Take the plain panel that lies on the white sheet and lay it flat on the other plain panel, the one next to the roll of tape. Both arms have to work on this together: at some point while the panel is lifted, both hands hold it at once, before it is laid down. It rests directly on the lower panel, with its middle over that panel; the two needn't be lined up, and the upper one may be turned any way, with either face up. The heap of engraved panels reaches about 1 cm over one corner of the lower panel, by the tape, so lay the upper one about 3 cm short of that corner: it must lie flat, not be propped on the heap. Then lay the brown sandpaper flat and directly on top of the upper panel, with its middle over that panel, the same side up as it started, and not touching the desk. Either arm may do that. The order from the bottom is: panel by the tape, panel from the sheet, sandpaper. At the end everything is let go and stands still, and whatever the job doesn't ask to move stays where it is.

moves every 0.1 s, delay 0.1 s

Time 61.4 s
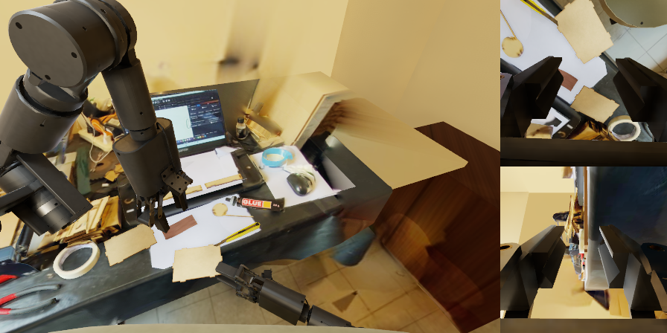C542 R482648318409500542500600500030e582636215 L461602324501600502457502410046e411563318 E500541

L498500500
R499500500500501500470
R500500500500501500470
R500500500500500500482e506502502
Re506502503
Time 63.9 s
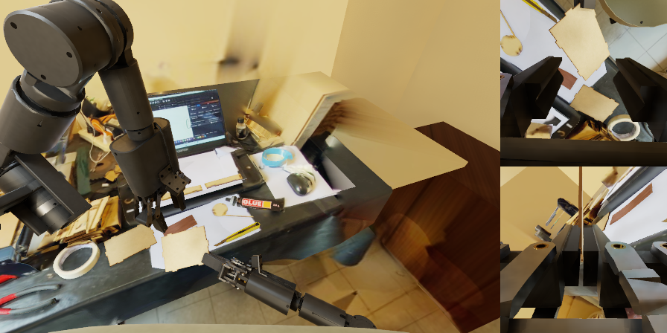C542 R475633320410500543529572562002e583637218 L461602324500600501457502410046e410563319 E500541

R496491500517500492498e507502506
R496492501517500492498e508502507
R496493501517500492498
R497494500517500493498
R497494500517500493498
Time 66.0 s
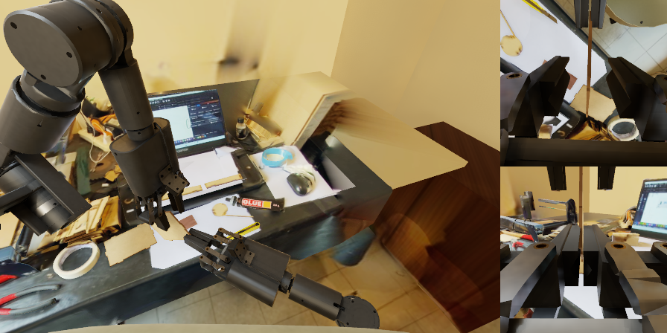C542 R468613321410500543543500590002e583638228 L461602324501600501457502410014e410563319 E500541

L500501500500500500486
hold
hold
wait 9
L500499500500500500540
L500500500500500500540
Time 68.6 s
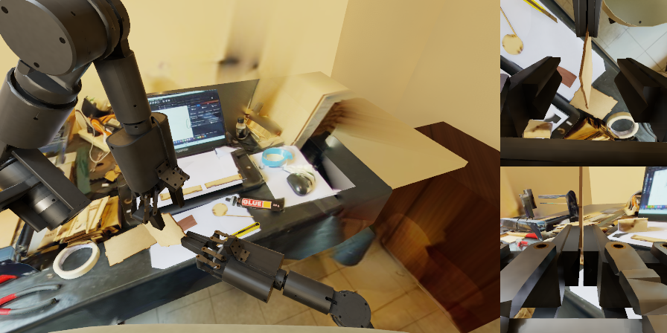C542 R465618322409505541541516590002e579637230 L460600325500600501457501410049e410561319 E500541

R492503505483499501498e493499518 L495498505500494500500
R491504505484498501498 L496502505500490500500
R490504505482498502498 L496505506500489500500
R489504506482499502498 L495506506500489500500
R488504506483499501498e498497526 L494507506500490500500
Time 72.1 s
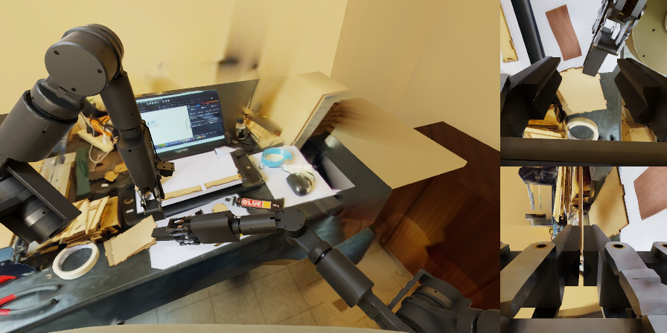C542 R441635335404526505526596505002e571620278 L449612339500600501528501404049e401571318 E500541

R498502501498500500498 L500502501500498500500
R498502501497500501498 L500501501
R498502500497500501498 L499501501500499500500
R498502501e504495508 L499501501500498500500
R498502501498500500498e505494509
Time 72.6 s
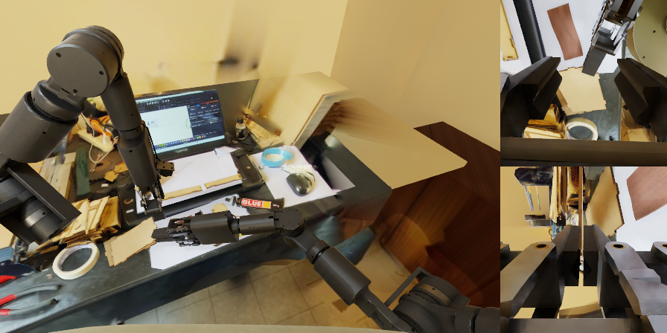C542 R440637336403525503525597501002e570619279 L448612339500600501530501405049e400571318 E500541

R499501501 L500501501
hold
hold
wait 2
R500505500
R500510500
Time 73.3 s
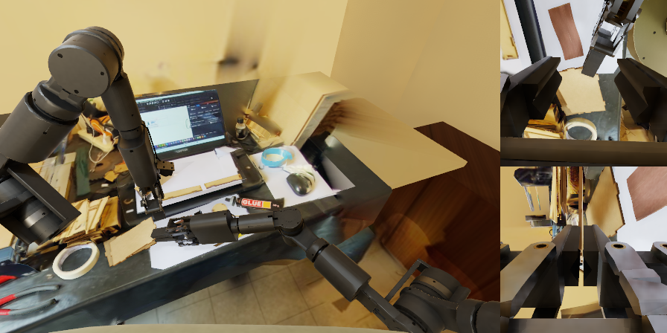C542 R440638336403526503526597500002e571618281 L448613339500600501531501405049e400572318 E500541

R500506500499500500514
R500501500499500500512
R500500500500500500510
hold
hold
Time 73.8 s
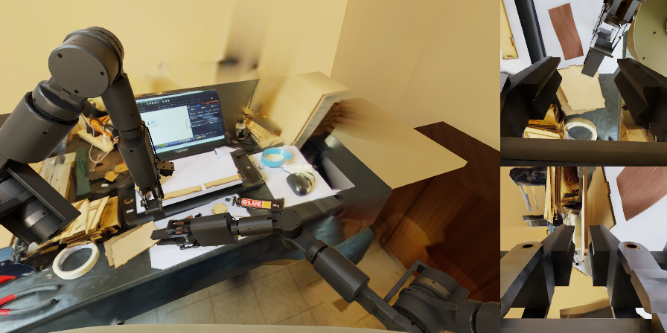C542 R440640336403526503526597500013e571617282 L448613339500600501531501405049e400572318 E500541

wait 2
R502505500500499493500
R503510500500499485500
R503511501502500483500
R504512501502500483500
R503507501501499490500e502482517
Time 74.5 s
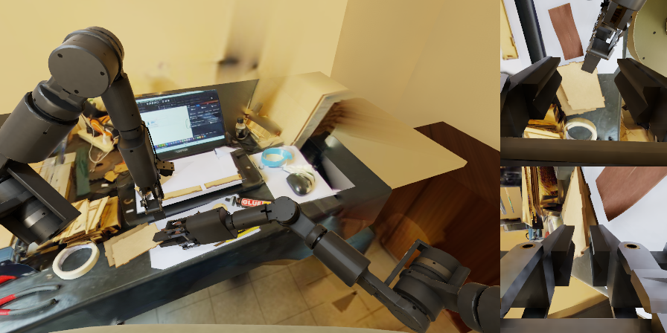C542 R441644336412547503547588497013e572612288 L448613339500600501531501405049e400572318 E500541

R505501501e508493510
R508499501
R508500501
R506500500
R506500500
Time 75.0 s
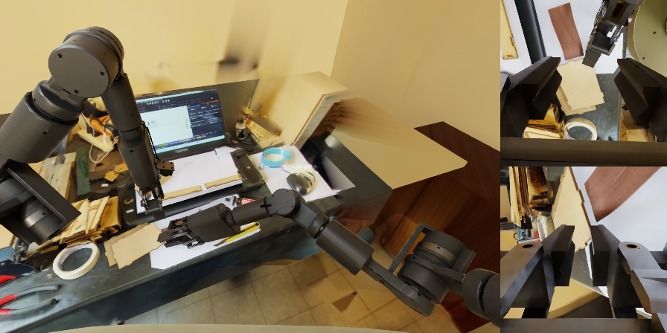C542 R444644337413549502549587499013e575609292 L448613339500600501531501405049e400572318 E500541

R506500500
R506501500
R505501500
R505500500
R504500500e509498504
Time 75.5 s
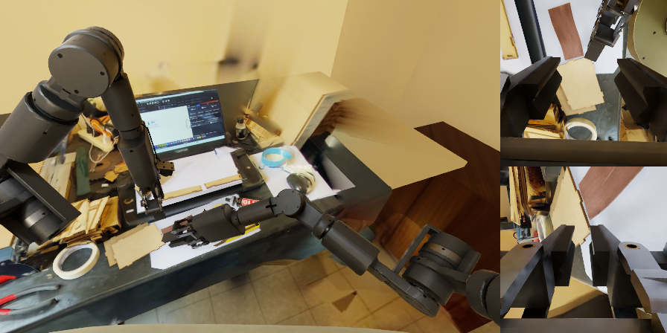C542 R447644337413549502549587499013e578610292 L448613339500600501531501405049e400572318 E500541

R503501500e507497504
R505494501
R508488500
R505492500
R502499501
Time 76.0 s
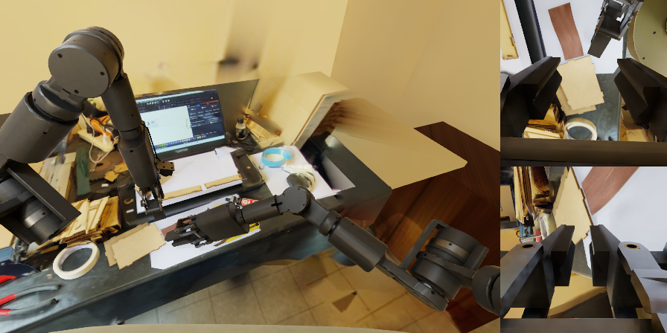C542 R449641336413549502549587499013e582610294 L448613339500600501531501405049e400572318 E500541

hold
hold
R502498497 L500505502500498500500
R505496493 L500511504500496500500
R506496493 L500513505500496500500
R507496494 L501513506500496500500
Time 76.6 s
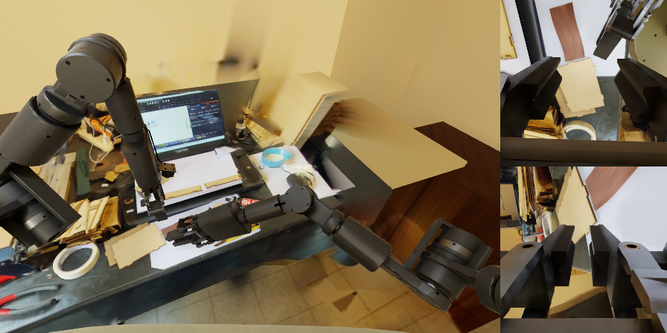C542 R451639334413549502549587499013e584610294 L448616341500600501535501406049e400574317 E500541

R507496493 L501512506500496500500
R506497493 L500512505500497500500
R506497494 L501513505500497500500e504513497
R507496494 L501513506500496500500e506513497
R504498496 L500507503
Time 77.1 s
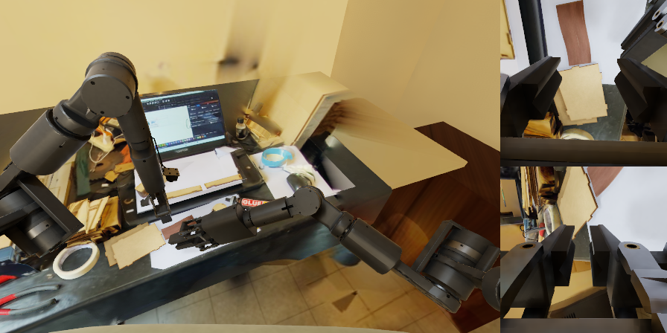C542 R454637331413549502549587499013e588611294 L448622344500600501541501409049e400578317 E500541

R504498496 L500507503500498500500
R505496494 L501511505500497500500
R506496494 L501513505500496500500
R507496493 L501513505500495500500
R507496493 L501513505500496500500
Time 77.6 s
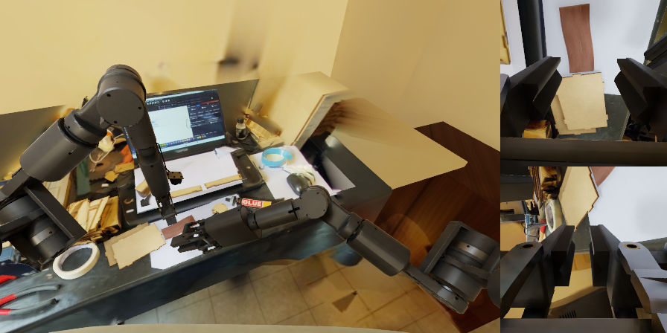C542 R457635327413549502549587499013e592612294 L449628347500600501547501412049e401582315 E500541

R506497494 L501512505500496500500e505511496
R506496494 L500512505500496500500e505511496
R506496494 L501512504500496500500
R504498496 L500507503
R503499497 L500507502
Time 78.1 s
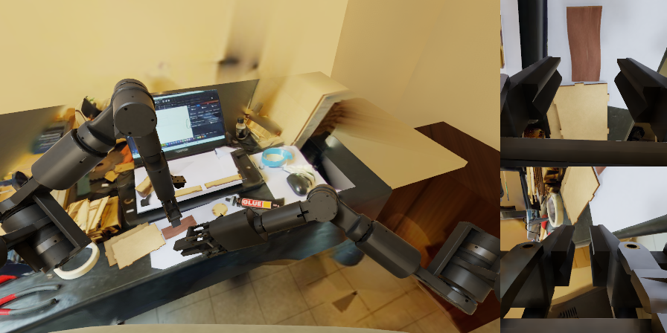C542 R459632324413549502549587499013e596612294 L449634349500600501553501415049e402586314 E500541

R504498496 L500509501
R504497495 L500509501
R504497495 L501508502
R504498497 L500507501500499500500
R503498497 L500506501
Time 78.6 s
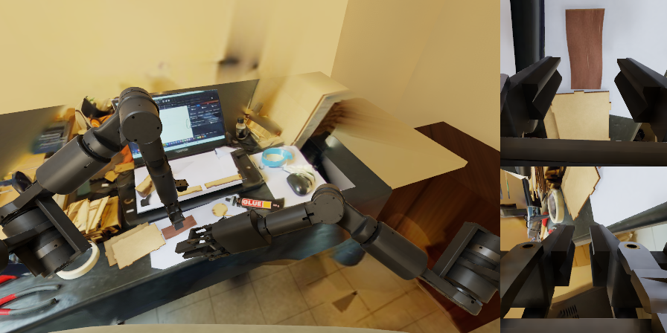C542 R461631322413549502549587499013e598612293 L450639350500600501554501416049e402588314 E500541

R503499497 L500506501
R503499497 L500506501
R503499498 L500505501
R502499498 L500504501
R502499498 L501504501
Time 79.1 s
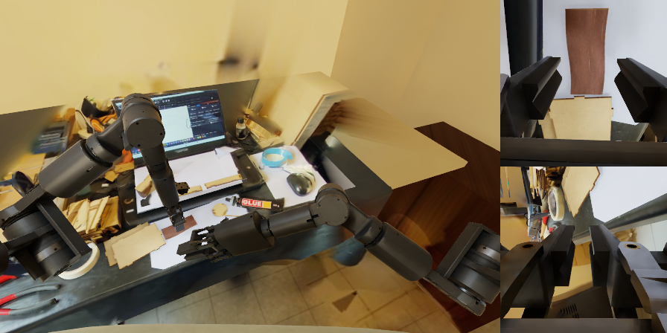C542 R463630320413549502549587499013e599612293 L450641350500600501554501416049e401589313 E500541

R502499498 L500504500
R502499499 L500503500500499500500
R502500499 L500503501
R502500498 L500503501
R501499498 L500503500
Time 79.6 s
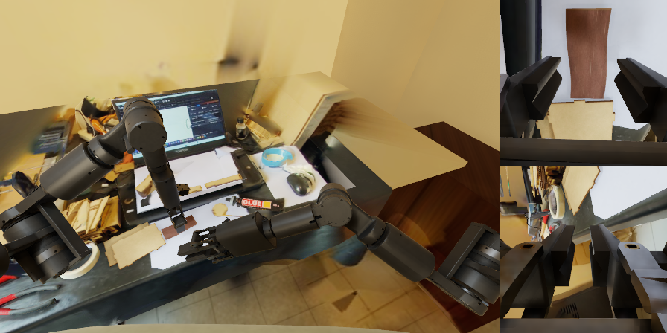C542 R464629319413549502549587499013e600612293 L450643351500600501555501416049e401590313 E500541

R501499499 L500503500
R502499499 L500503501
R502499498 L500503501
R502499498 L500503500
L500503500
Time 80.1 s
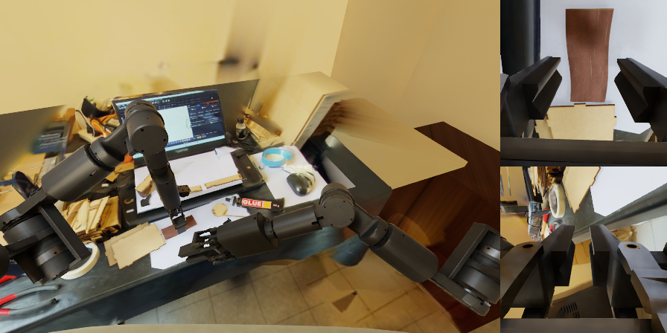C542 R464629318413549502549587499013e601612293 L450645351500600501555501416049e401591312 E500541

R501500499 L500503501
hold
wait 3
L501501500
L501503500
L500504500
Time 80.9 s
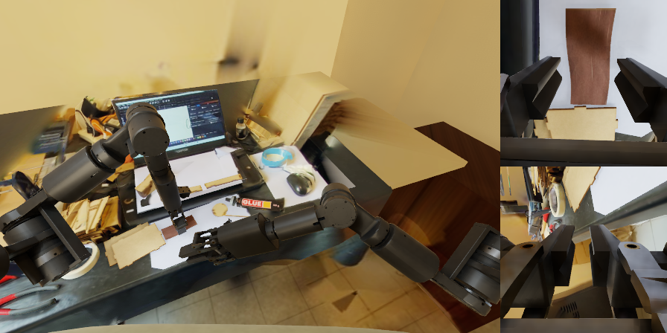C542 R465629318413549502549587499013e601612293 L450646351500600501555501416049e401591312 E500541

L500503501
L501503501
L501504501
L500503500
L500502500
